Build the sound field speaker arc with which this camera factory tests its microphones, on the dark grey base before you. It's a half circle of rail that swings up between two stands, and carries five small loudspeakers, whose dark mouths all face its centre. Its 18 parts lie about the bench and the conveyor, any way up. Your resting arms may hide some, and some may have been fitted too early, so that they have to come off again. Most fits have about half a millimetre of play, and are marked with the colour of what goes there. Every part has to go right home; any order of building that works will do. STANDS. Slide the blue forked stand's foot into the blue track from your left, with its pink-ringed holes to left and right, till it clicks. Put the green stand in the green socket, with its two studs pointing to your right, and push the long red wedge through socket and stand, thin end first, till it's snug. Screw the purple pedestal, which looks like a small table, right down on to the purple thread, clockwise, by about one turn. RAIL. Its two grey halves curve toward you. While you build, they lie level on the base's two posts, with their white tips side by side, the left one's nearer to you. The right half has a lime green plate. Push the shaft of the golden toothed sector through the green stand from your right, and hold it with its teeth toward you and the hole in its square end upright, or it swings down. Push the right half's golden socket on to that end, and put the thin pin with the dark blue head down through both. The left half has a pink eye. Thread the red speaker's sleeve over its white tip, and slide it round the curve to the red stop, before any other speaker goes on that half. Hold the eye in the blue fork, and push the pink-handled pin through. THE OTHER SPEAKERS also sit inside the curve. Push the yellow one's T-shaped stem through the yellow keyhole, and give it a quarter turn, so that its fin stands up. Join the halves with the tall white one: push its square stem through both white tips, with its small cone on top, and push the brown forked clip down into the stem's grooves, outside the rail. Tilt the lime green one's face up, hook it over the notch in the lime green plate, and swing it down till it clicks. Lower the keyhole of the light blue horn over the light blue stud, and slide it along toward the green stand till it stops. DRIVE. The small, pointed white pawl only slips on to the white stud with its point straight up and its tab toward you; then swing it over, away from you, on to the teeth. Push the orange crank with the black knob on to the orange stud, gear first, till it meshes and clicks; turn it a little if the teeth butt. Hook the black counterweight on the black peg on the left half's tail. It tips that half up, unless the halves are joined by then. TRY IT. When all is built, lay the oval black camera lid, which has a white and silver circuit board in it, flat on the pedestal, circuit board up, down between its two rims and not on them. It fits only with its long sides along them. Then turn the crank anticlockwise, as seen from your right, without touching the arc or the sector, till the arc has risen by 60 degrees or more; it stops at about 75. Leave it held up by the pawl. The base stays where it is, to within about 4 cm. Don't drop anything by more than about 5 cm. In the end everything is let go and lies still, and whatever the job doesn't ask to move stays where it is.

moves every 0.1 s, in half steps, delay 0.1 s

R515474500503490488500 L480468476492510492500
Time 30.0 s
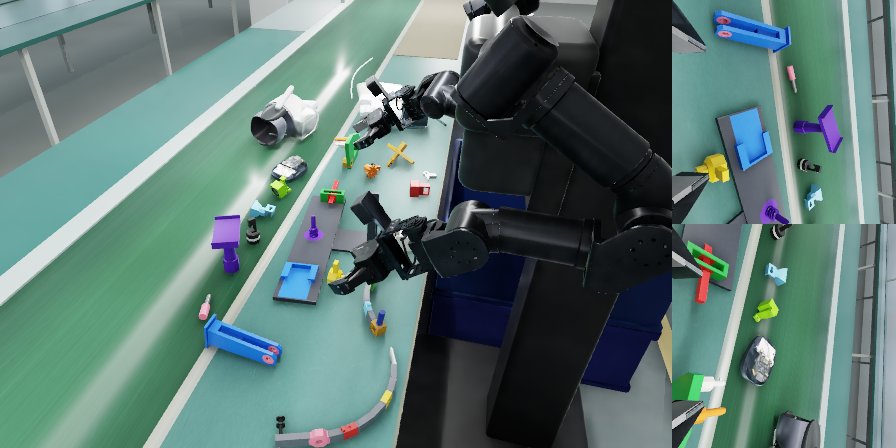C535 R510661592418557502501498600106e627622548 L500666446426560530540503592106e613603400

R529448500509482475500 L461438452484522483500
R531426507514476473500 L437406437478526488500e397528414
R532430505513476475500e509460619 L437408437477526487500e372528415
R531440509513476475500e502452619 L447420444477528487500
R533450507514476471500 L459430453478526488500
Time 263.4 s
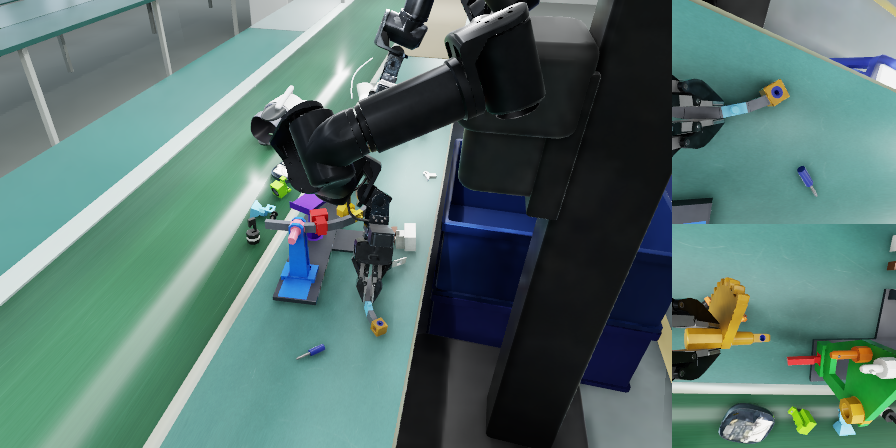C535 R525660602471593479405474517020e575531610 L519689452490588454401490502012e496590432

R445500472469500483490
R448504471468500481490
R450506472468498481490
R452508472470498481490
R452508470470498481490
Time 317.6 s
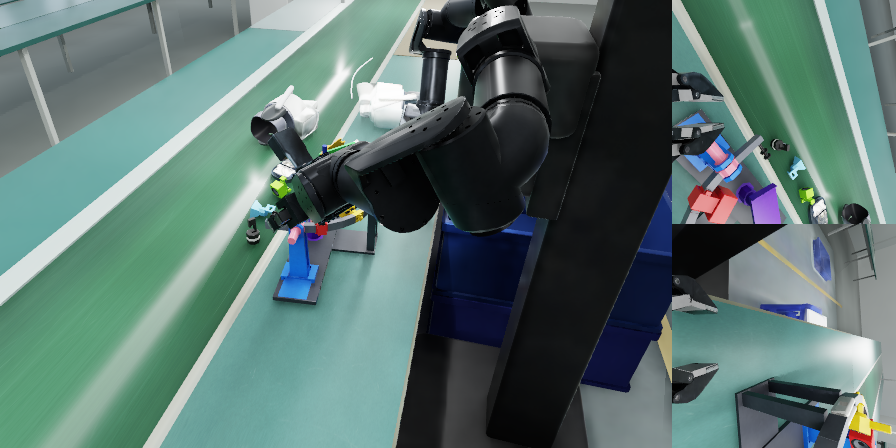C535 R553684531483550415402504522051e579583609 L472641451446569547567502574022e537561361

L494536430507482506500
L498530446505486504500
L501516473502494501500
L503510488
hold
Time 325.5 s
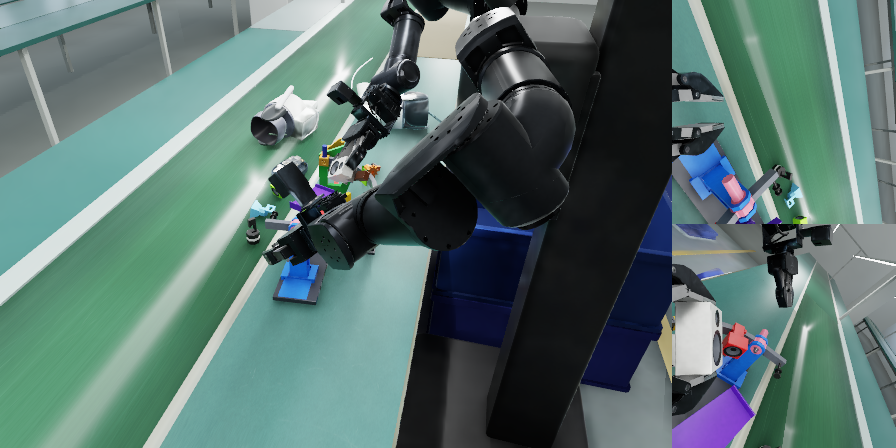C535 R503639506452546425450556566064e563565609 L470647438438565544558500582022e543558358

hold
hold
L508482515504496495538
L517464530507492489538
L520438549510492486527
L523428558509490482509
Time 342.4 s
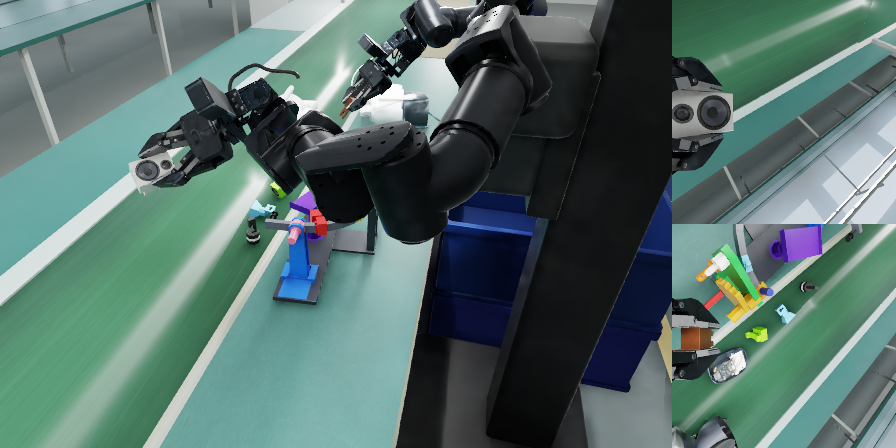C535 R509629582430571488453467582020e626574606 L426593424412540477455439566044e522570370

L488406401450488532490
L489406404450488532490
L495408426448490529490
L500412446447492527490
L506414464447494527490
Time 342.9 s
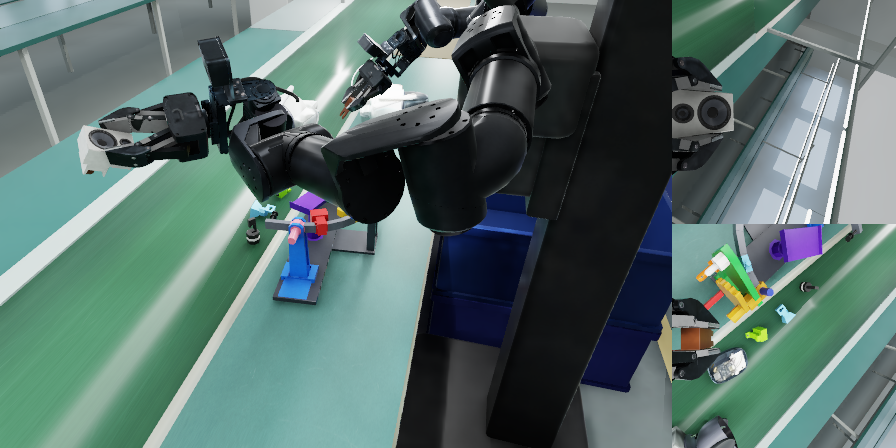C535 R509629582430571488453467582020e626574606 L423569402409498459463464585044e530563364

L507414469445494526490
L508418479445496526490
L510420486447498527490
L512426503447498527490
L512430516445498526490
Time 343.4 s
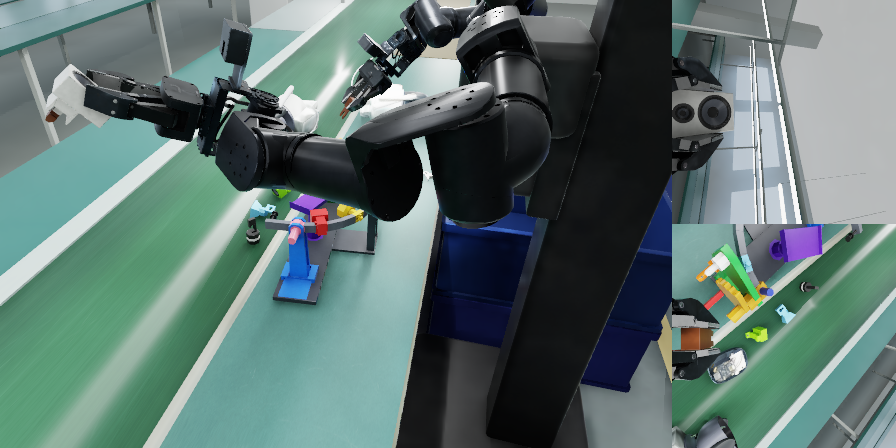C535 R509629582430571488453467582020e626574606 L426548398415457468464501593044e535558361

L514436531446502524490
L516440533446502524490
L515446542447502527490
L516450546447502527490
L518462557447506525490
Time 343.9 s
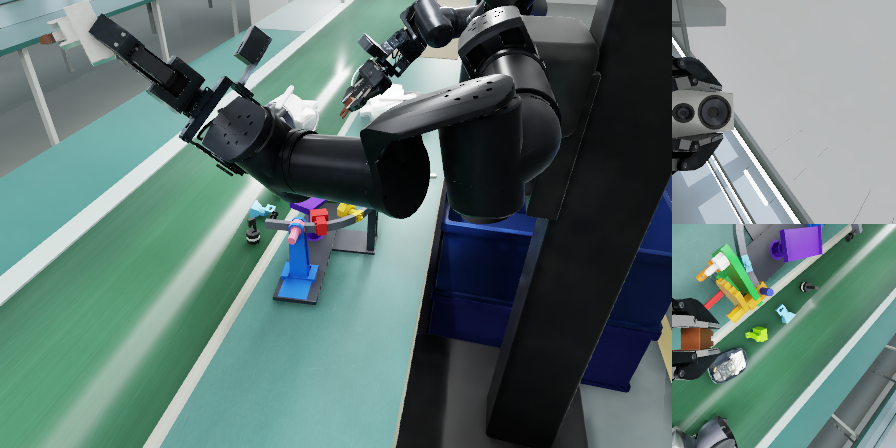C535 R509629582430571488453467582020e626574606 L430534408429430499461538584044e537556360

L520468562449508527490
L521480568449508527490
L520486576449510527490
L523492581450512530490
L524494579452514530490
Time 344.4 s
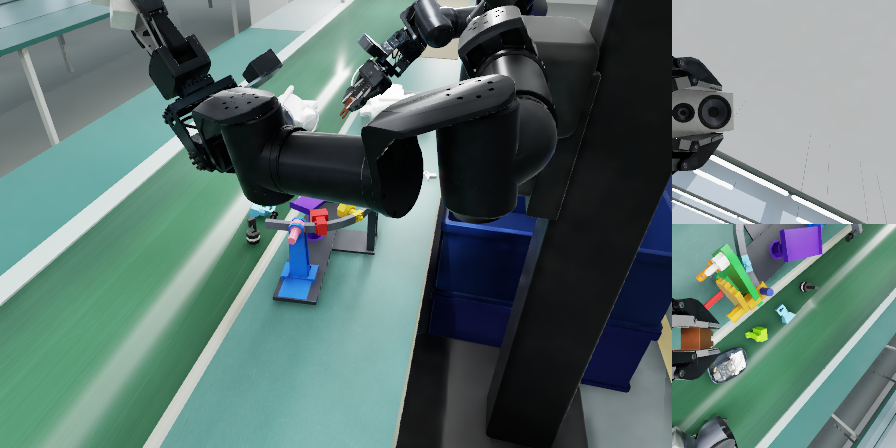C535 R509629582430571488453467582020e626574606 L436529426449424541454564562044e536557361

L528508580452516530490
L530518581454518533490
L531528583456520531490
L533530584456522531490
L536534580457524534490e457538528
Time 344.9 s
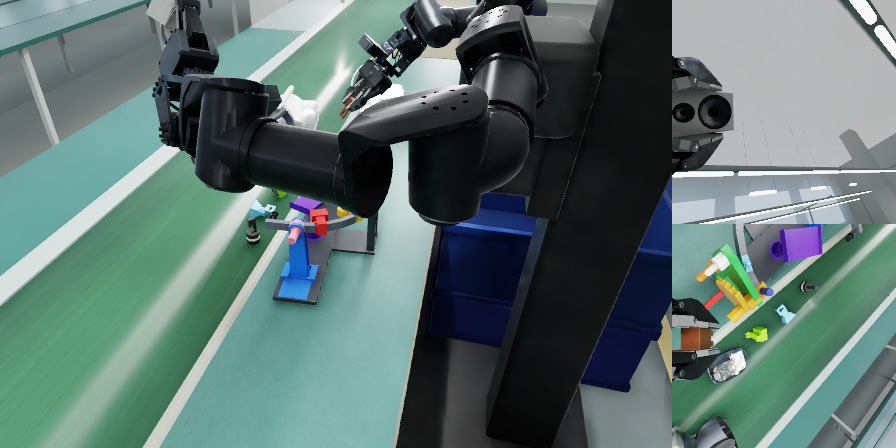C535 R509629582430571488453467582020e626574606 L444535448479441578443572539044e528560365

L536538579459524534490e453542535
L540554571464526534490
L543562568464532534490
L546560567465534536490
L546558567467534537490
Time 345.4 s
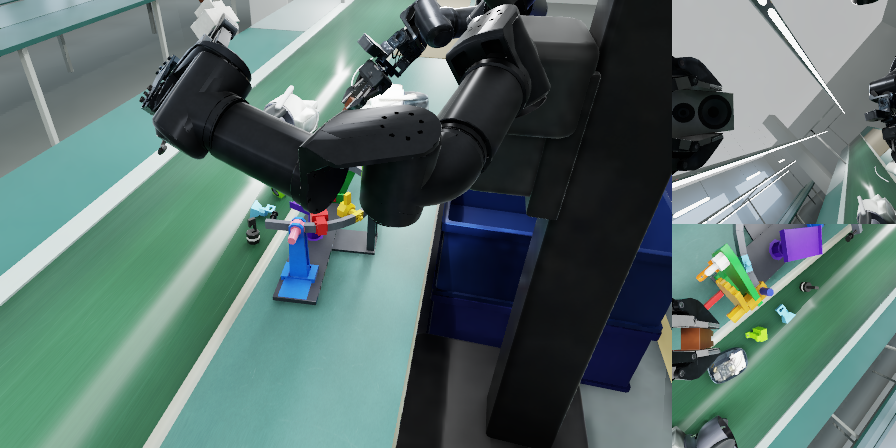C535 R509629582430571488453467582020e626574606 L455551466515474595429564528044e517567373

L551564562470538535490
L554568559471540536490
L555574555476542535490
L557578549478546535490
L558586545478548533490
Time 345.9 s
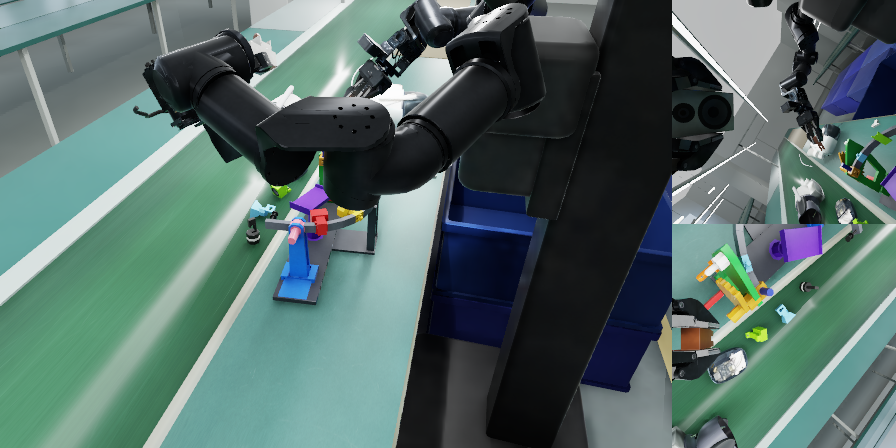C535 R509629582430571488453467582020e626574606 L467571479549511586421548539044e506569384

L558584545478548533490
L557592541482548535490
L556596536487550534490
L554604531490552530490
L554606531491554531490
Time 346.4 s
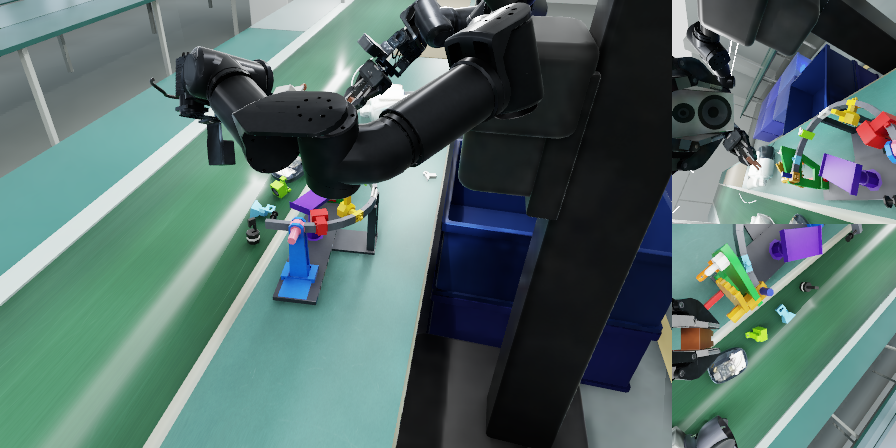C535 R509629582430571488453467582020e626574606 L480595488571543556430532564044e499571396

L549608532491554531490
L548606530493554531490
L545604531498554531490
L545604533500554529490
L545604539503554528490
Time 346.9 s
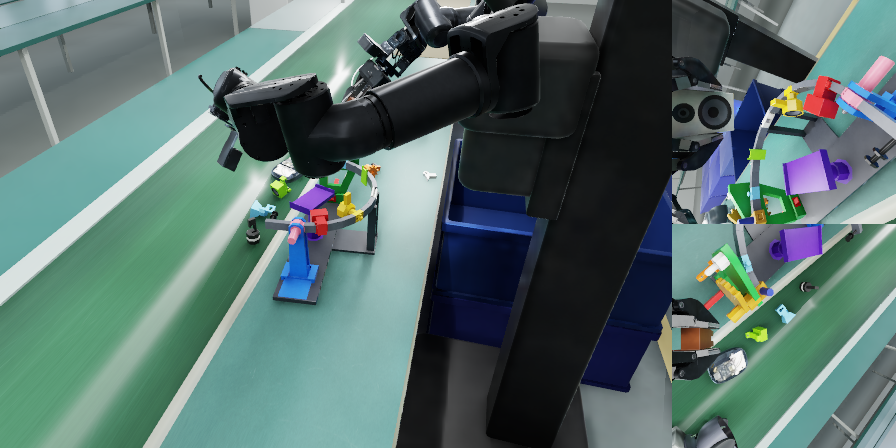C535 R509629582430571488453467582020e626574606 L492622495573566518460519590044e493572411

L548604544505554528490e486512587
L546598550510550525490e490506590
L542590549509548527490
L533576544508540523490
L534562543508536517490
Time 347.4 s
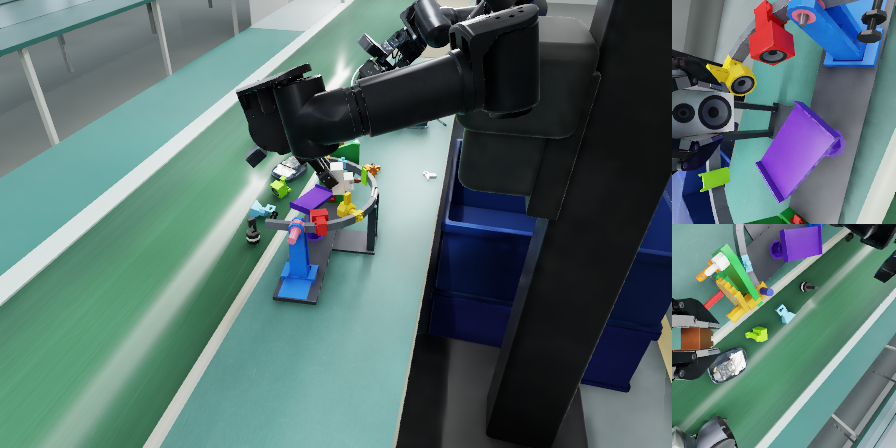C535 R509629582430571488453467582020e626574606 L501647506555583494500507600044e491575431

L524546532505526512490e502490561
L522534525506518508490e500476552
L504516509502510507490
L499504502
hold
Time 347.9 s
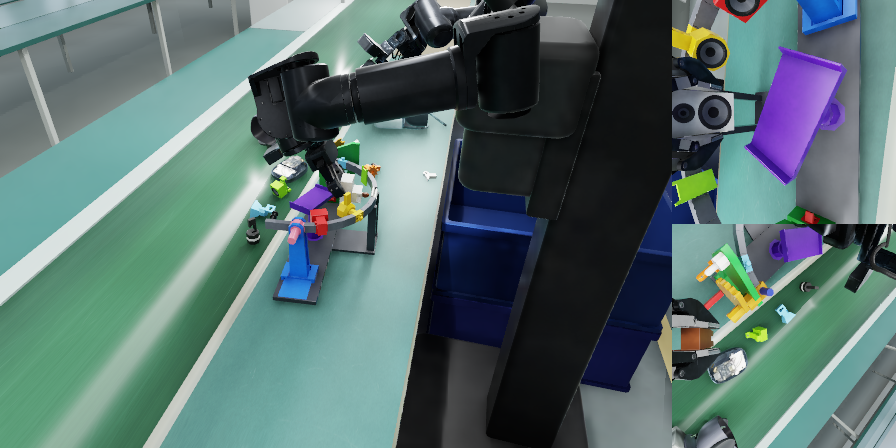C535 R509629582430571488453467582020e626574606 L506656512547588489517503599044e491575442

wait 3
L506500502503500497490
L510502501505500495490
L509504498505498495490
L507502498e495480503
L507500498e495474509
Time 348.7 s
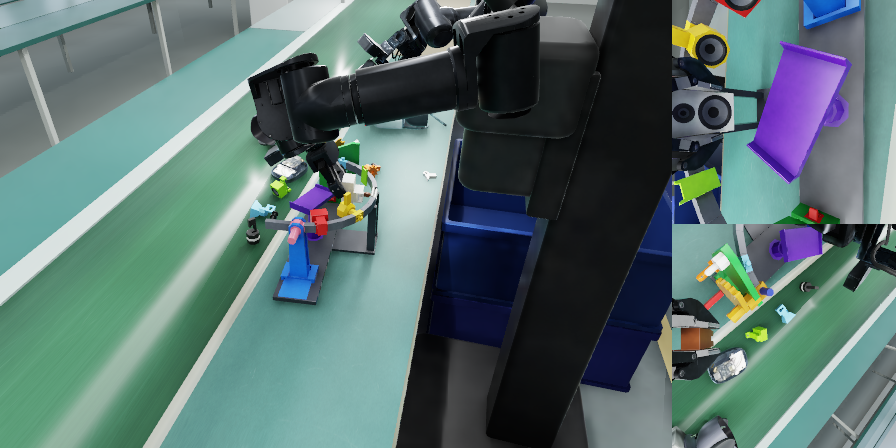C535 R509629582430571488453467582020e626574606 L507657512549587492516500599044e491575442

L504498495
L509500496
L511500499
L505500497
hold
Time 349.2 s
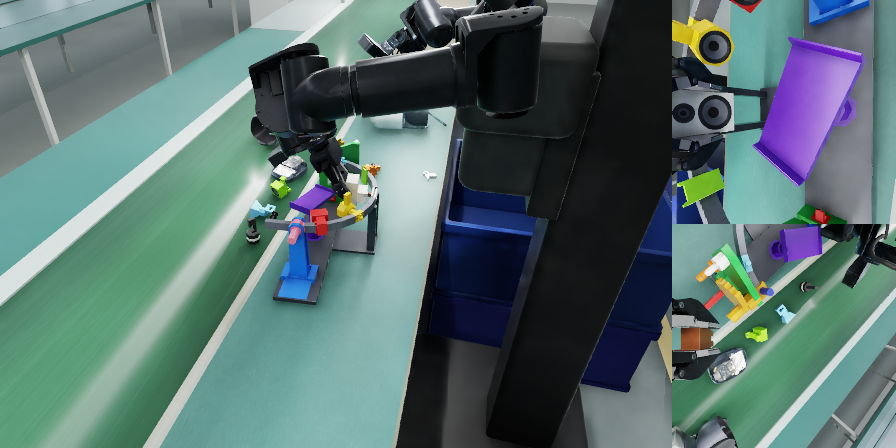C535 R509629582430571488453467582020e626574606 L509657512549587492517500599044e491572442

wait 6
L501500498
L501502496
L505502497
L507500498
L511500499
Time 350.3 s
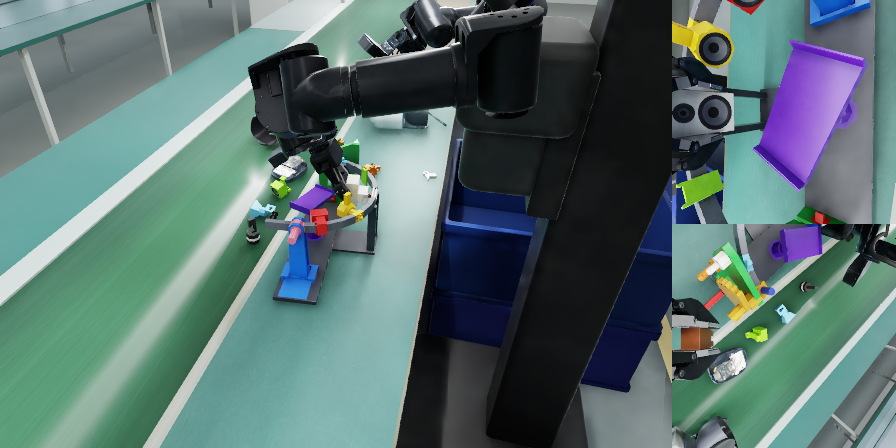C535 R509629582430571488453467582020e626574606 L510657511549587492516500599044e490571442

L511500499e498488506
L513500497e498488506
L513500499
L513500499
L512500501
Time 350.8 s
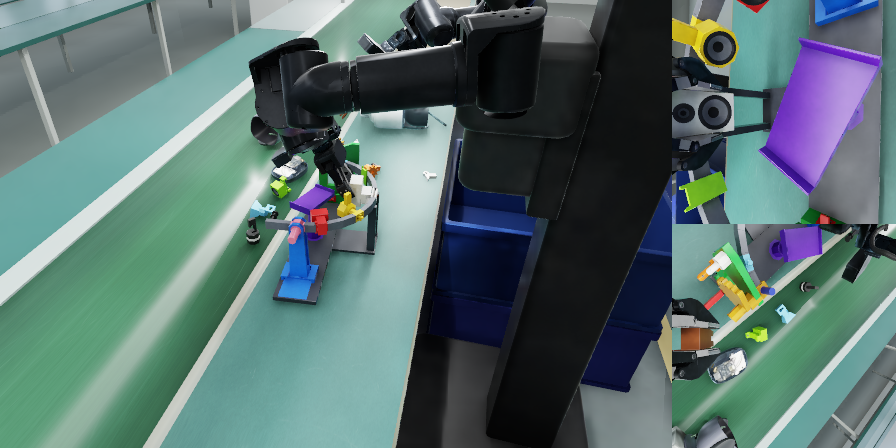C535 R509629582430571488453467582020e626574606 L512657511549587492516500599044e490570442

L514500502
L518500501
L523500500
L516500500
L508500500
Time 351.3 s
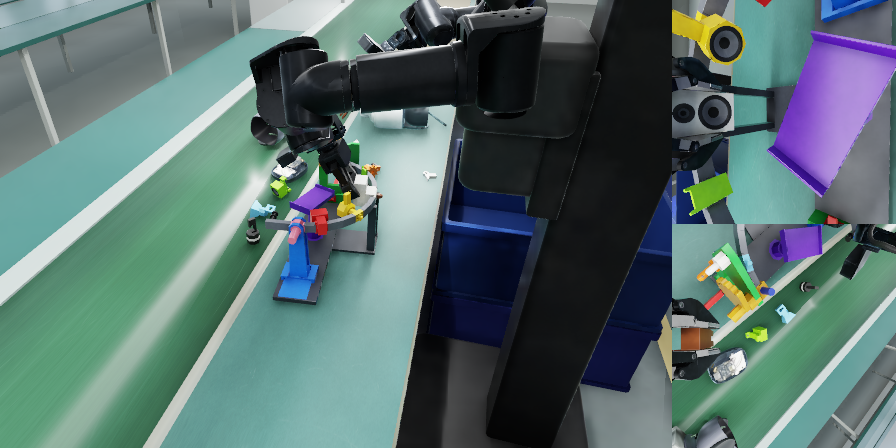C535 R509629582430571488453467582020e626574606 L514657511549587492516500599044e490569441

L510500501501502498490
L506500502
L499500502500500500490
hold
hold
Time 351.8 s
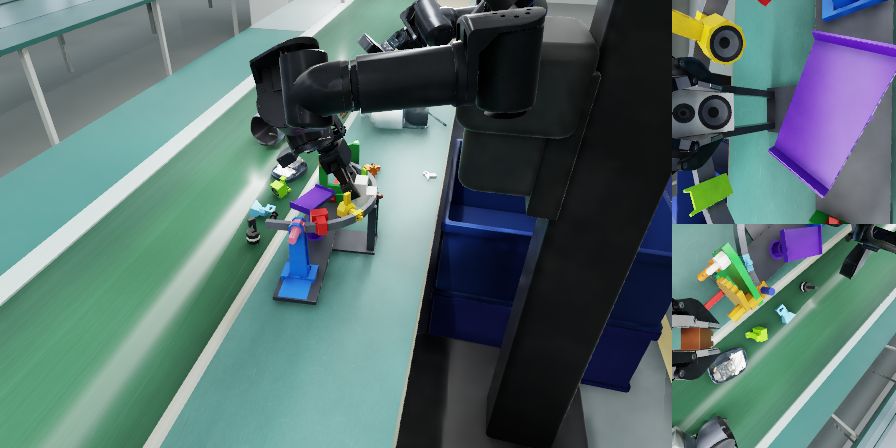C535 R509629582430571488453467582020e626574606 L515657511549587492516500599044e490569441

hold
hold
L502500501500502500521
L502500501500500500521
L502500501500500500517
L500500500500500500505
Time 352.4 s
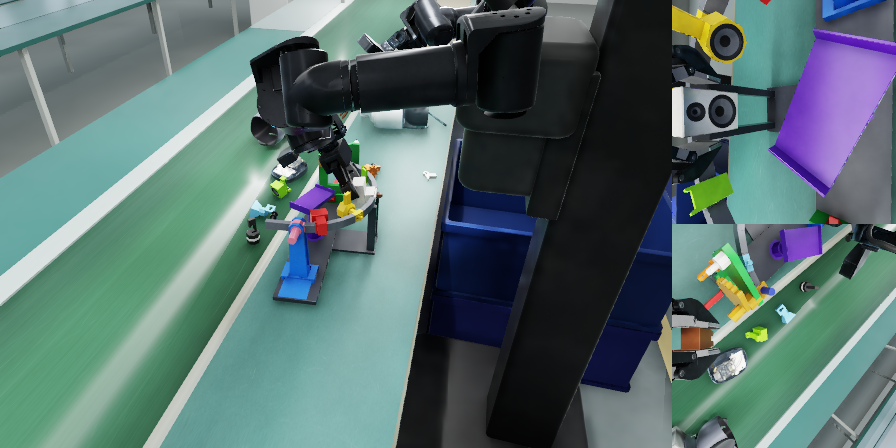C535 R509629582430571488453467582020e626574606 L515657511548587492517500599061e490569442

hold
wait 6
L487478501
L476456504
L467448507
L469452506
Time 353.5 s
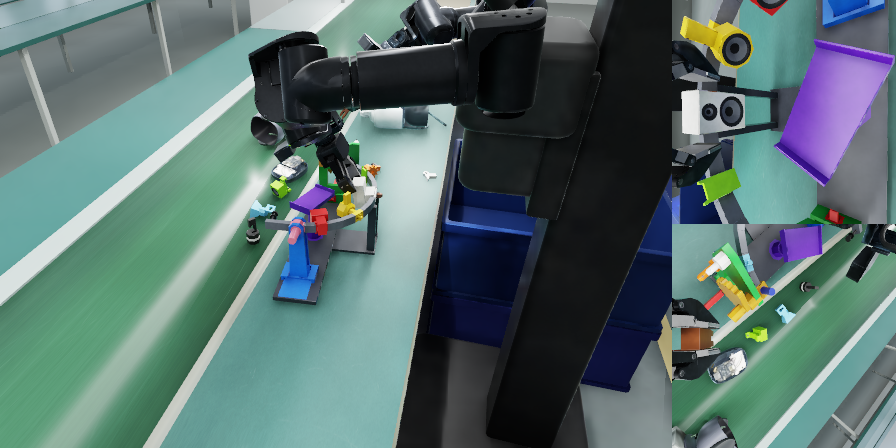C535 R509629582430571488453467582020e626574606 L513652511549587491517500599063e490567441

L498452514504492487500
L525448523508484471500
L545440531512478458500
L554432536514474450500
L558428539514472448500
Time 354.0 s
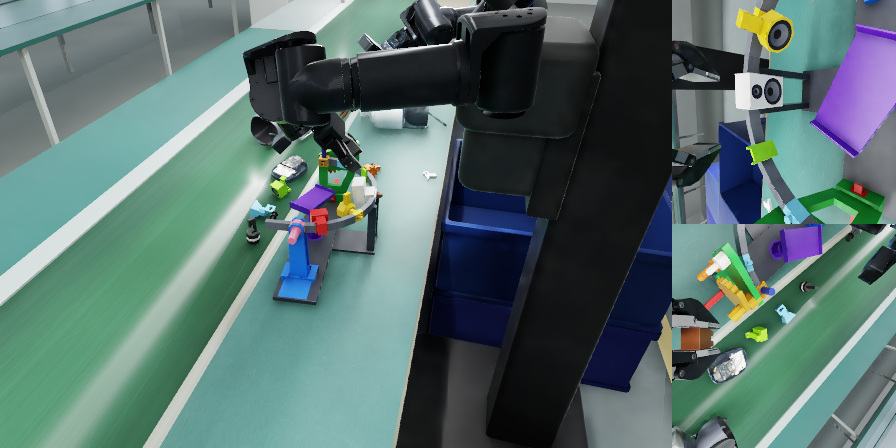C535 R509629582430571488453467582020e626574606 L517637517568573504504491600063e489567438

L558428539515472446500
L538422533515472446500
L519418528514472448500
L497414524514472448500
L488410520514472448500
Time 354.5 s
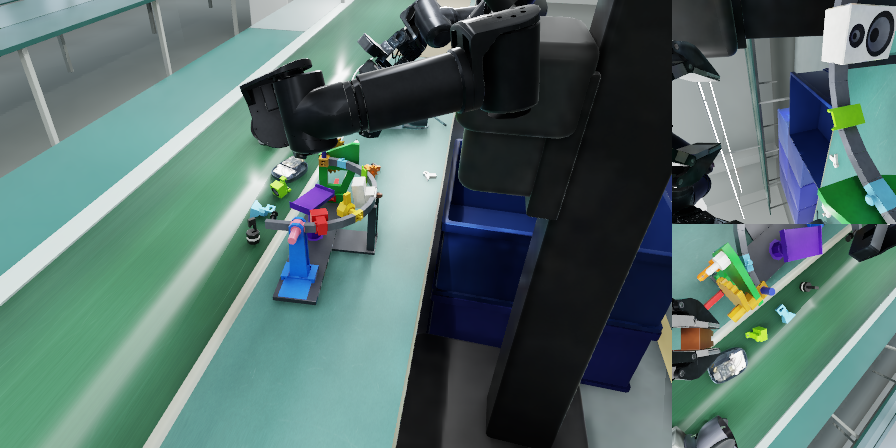C535 R509629582430571488453467582020e626574606 L526616527589532532472484595063e491575430

L479410517514472448500
L473410515515472446500
L457416507515472446500
L443422497514472448500
L423428487514470448500
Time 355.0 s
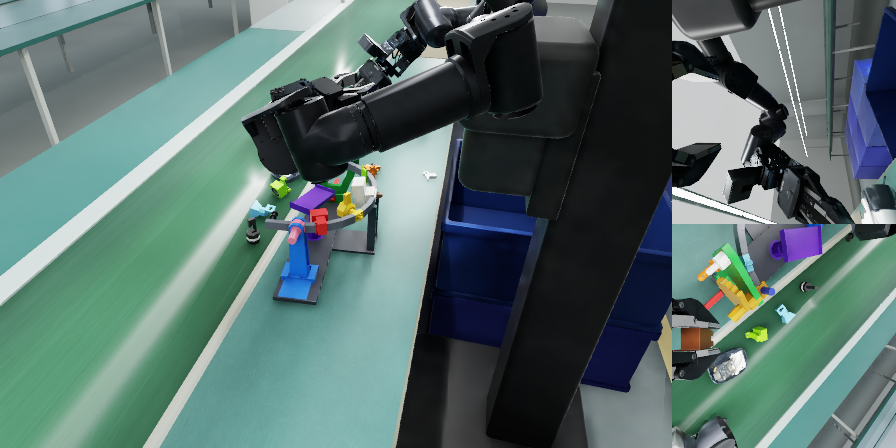C535 R509629582430571488453467582020e626574606 L518593531582484555443494582063e494582421

L414432480514470448500e525538455
L408438473514470448500e527538456
L407440468516472448500
L396454455516470448500
L389466444514470448500
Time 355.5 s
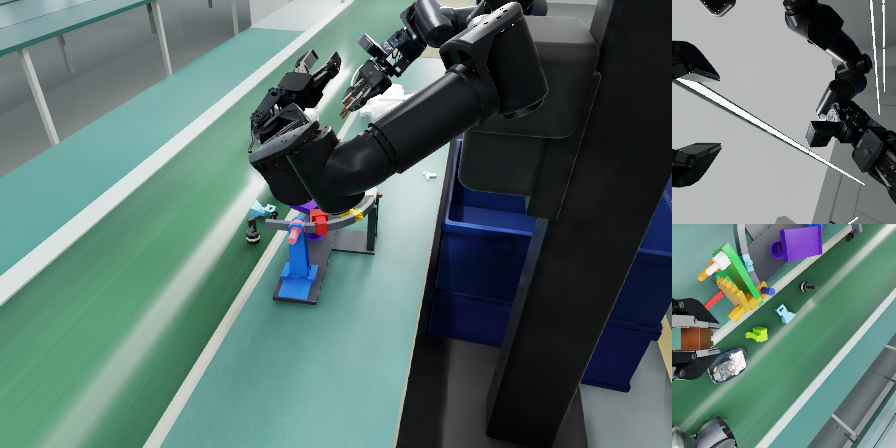C535 R509629582430571488453467582020e626574606 L494575525548444568425515565063e499589411

L384480433514470448500
L383484428516470450500
L385494421516470450500
L389500415516472450500
L397516407515474452500
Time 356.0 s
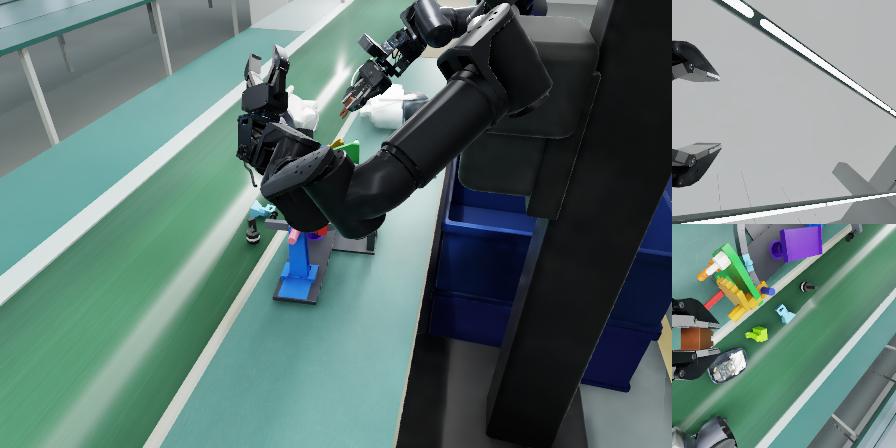C535 R509629582430571488453467582020e626574606 L463570507498424565424543548063e506593400

L405526401515474454500e543520458
L408534396514474456500e543520458
L409536394514474456500
L418544392514474456500
L429548389516474457500
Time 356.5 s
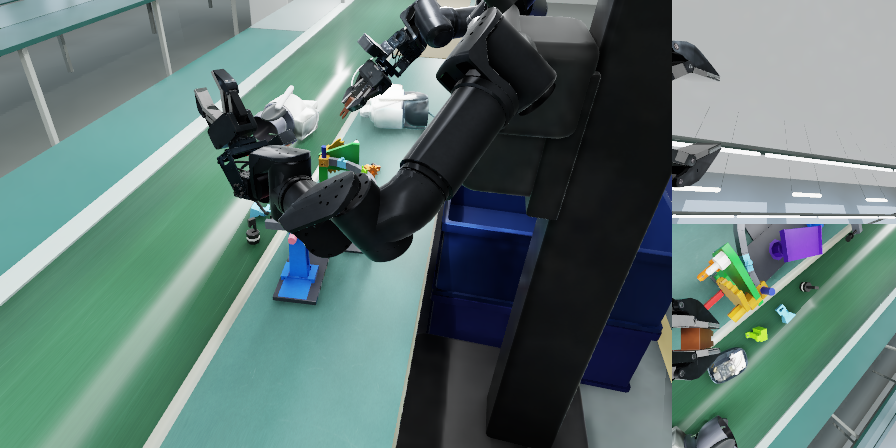C535 R509629582430571488453467582020e626574606 L438577482453426548436566539063e514596390

L440558386516476457500
L445560385514476458500
L451564383514476458500
L456564382516476459500e540500467
L470572382518476457500e543498466
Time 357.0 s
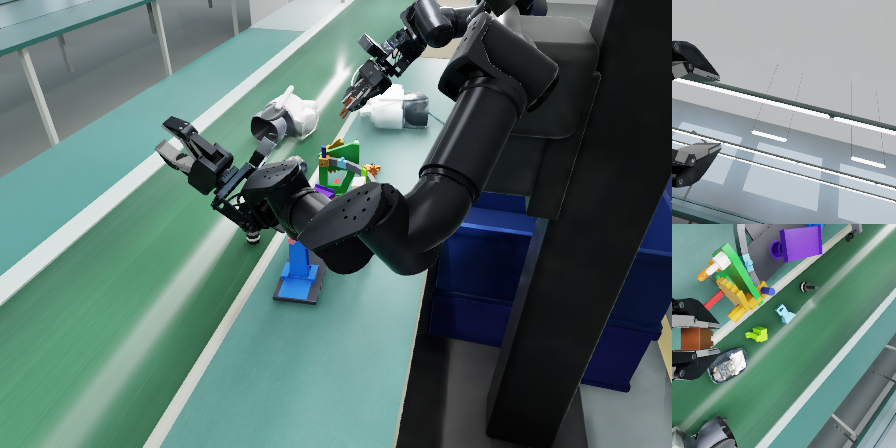C535 R509629582430571488453467582020e626574606 L422592453419447524457582538063e522594381

L484578379519476455500
L493580382519476455500
L495578382519476455500
L509582391521476454500
L523582394522476452500e534470466
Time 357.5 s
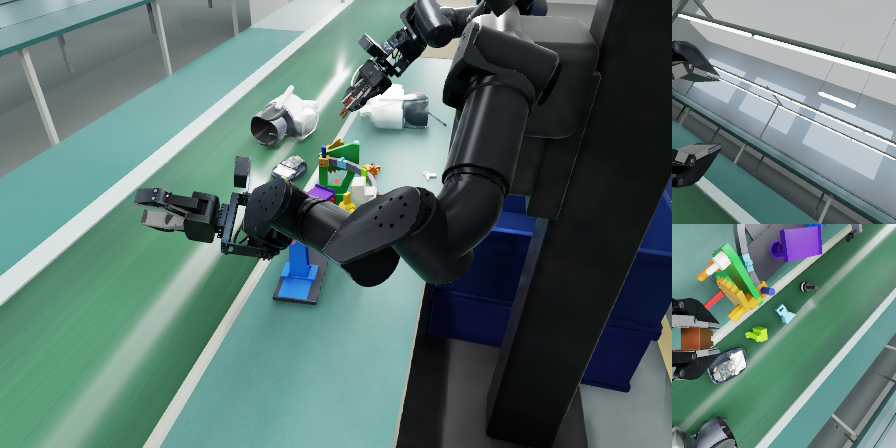C535 R509629582430571488453467582020e626574606 L418614422401483497484587547063e530589372

L536580406522478452500e532466467
L545580413524478451500
L556574432524478451500
L564566447524480451500
L575558469526484451500
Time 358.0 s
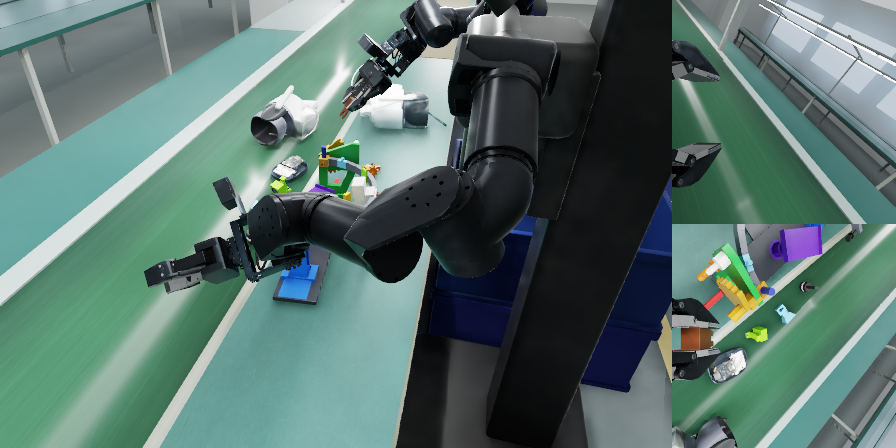C535 R509629582430571488453467582020e626574606 L429635401408532478510574566063e536579365

L580552481526484451500
L588544504526486451500
L594538520526488451500
L603528541526492449500
L607522555526492449500
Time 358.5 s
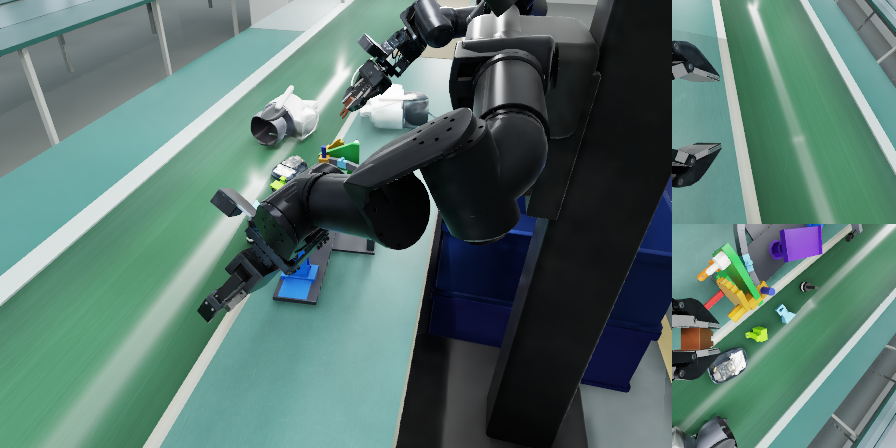C535 R509629582430571488453467582020e626574606 L453649401436575481528545585063e536564361

L608508567526494449500
L610500576526494451500
L601488578522496456500
L598486581522496458500
L578484571520496466500e504560507
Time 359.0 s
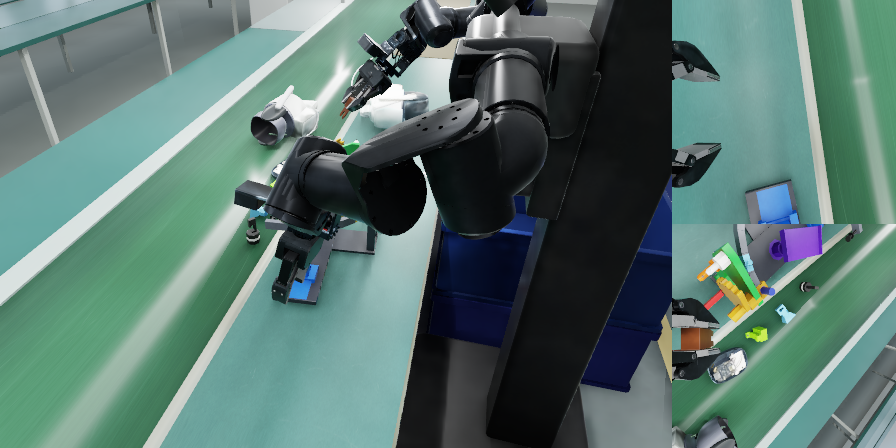C535 R509629582430571488453467582020e626574606 L482651418478598497535510593063e535563362

L564486561516498471500e504552509
L548492544512498478500
L535494532508498486500
L517496515504500493500
L507498506
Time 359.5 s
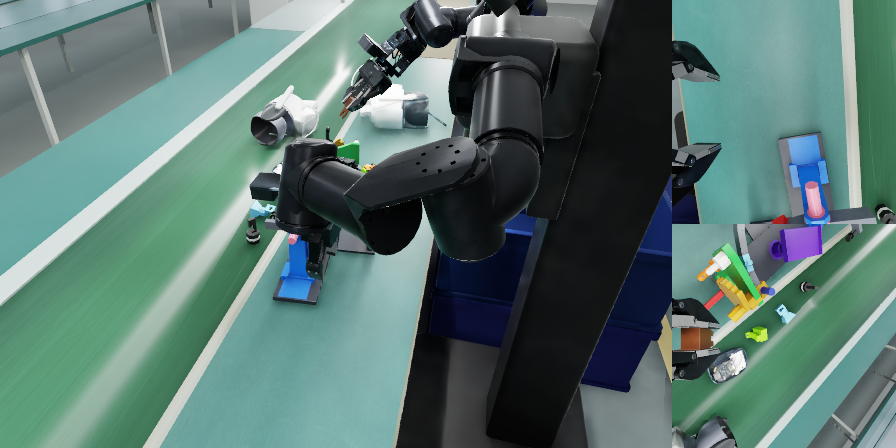C535 R509629582430571488453467582020e626574606 L496648430499600508533493594063e535572363

hold
hold
hold
R501496488499504498490
R504494476497508495490
R503486459498508493490
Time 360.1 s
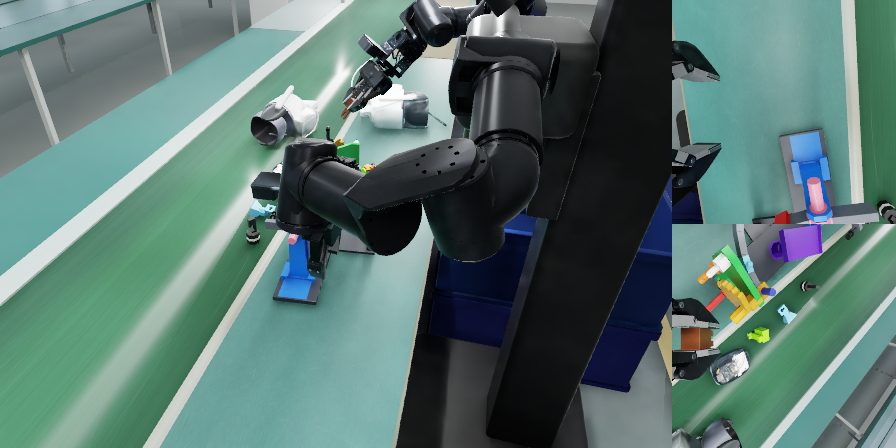C535 R510629581431572490455469583020e624574607 L496648430499600509534492594063e535572363

R505482454498510493490
R503474443498512493490
R505474437496516491490
R505470435497516489490
R506474440497516487490
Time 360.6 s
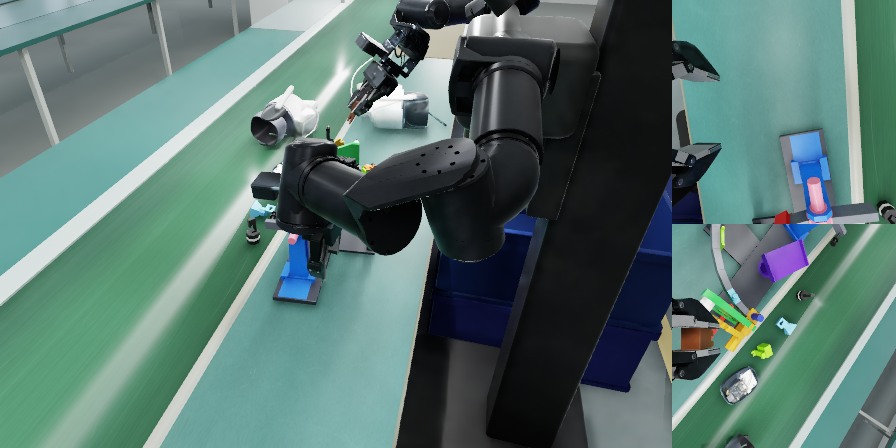C535 R513626567437578494465478591020e611567613 L496648430499600509534492594063e535572363

R509484451499512487490
R513492460501510488490
R514496458499510489490
R512494458498508491490
R517504438497514487490
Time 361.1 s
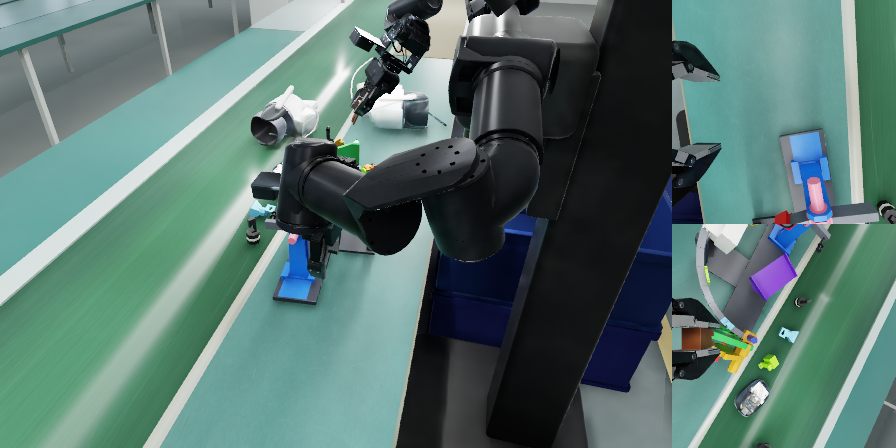C535 R515621555444583499476484596020e589541614 L496648430499600509534492594063e535572363

R519512422494520484490
R531544396492522477490
R535564381490526475490
R543580375489524472490
R542582377489524472490
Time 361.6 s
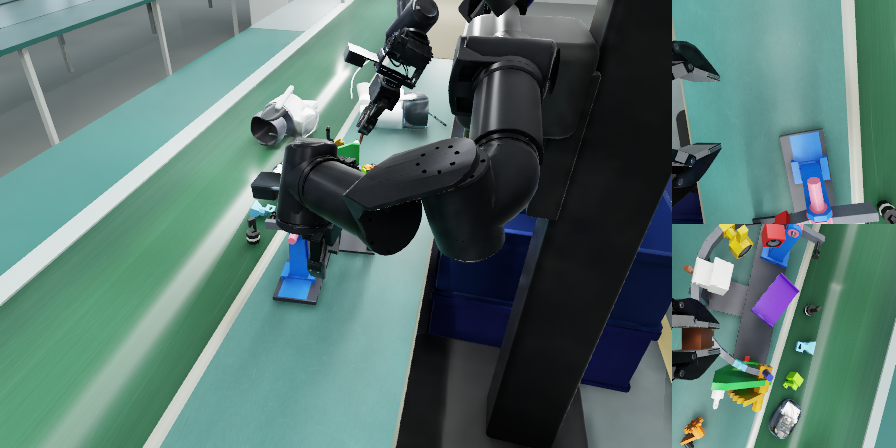C535 R518628533457590506499493600020e557535603 L496648430499600509534492594063e535572363

R535572396490522476490
R529558409491516481490
R524542436494512486490
R516532450494510490490
R509518474497504495490
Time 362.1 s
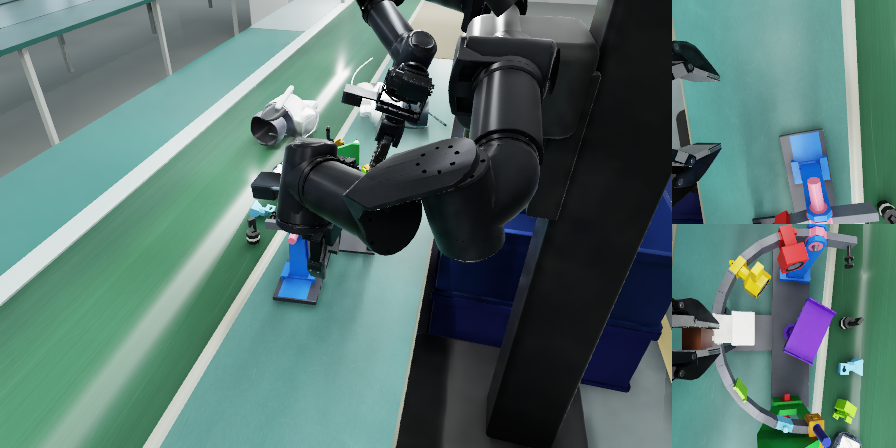C535 R524642513473596505516499599020e533552586 L496648430499600509534492594063e535572363

R505506489e491498487
Re496490493
hold
hold
hold
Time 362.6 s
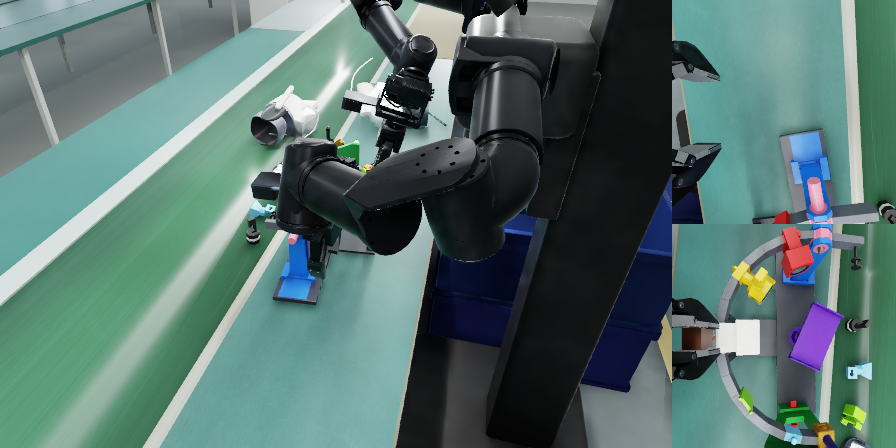C535 R525643510474596505517500599020e531554583 L496648430499600509534492594063e535572363

R502506499
R505510497
R505510497
R502512499
R500512500e491492487
R500512500e492490485
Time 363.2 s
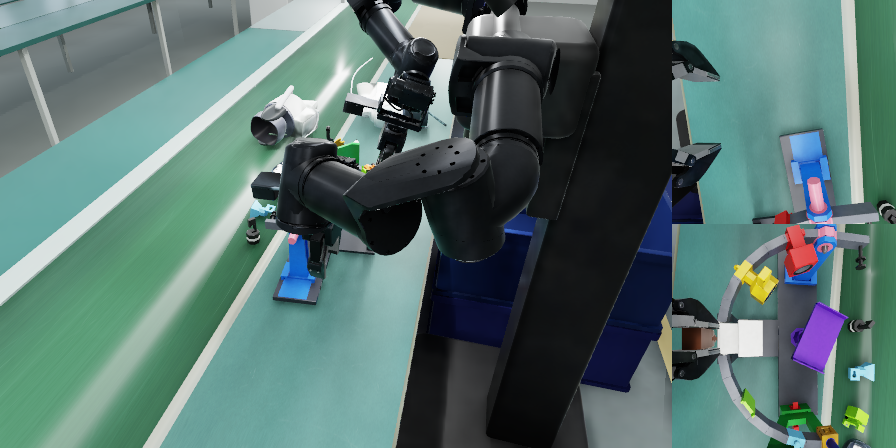C535 R526645510474597504517500599020e530555582 L496648430499600509534492594063e535572363

R498510501
R495506503
R491504502
R493504502
R493504502
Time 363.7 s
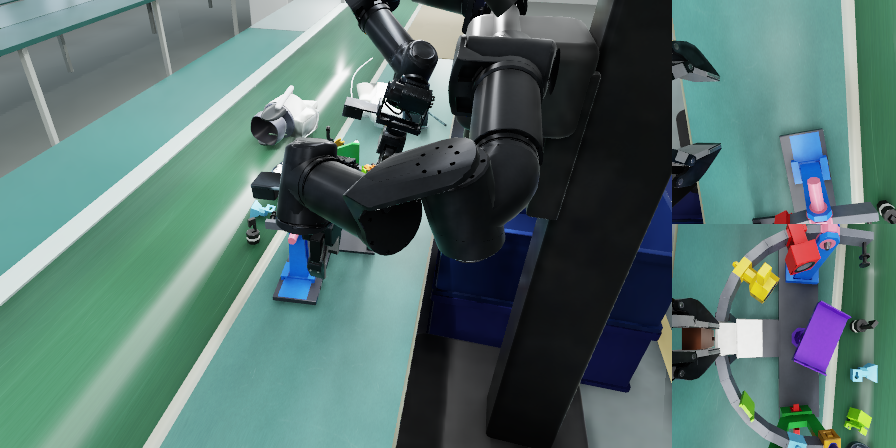C535 R525647510474597505517500599020e529554580 L496648431499600509534492594063e535572363

R496506501
R498508501
R498510501
R498510501
R498510501
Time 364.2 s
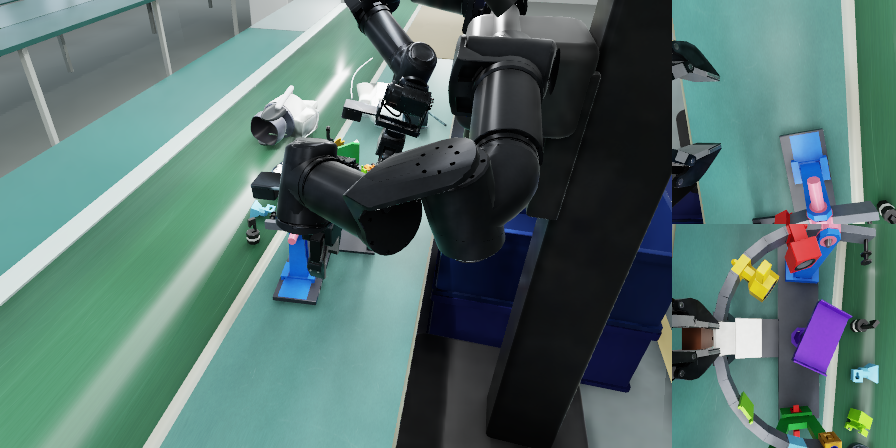C535 R525649510474597504516500599020e529555580 L496648431499600509534492594063e535572363

R498510501
R498508499
R498504499
hold
hold
